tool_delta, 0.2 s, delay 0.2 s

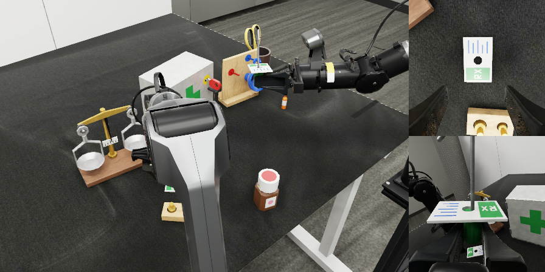R 120 415 700, -99 8 7, 8 26 96, 20. L -81 622 614, 0 98 18, 100 0 -2, 66. Camera 685, 0 64 77, 100 1 0

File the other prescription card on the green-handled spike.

R500500500500500500487 L497501508500500501501
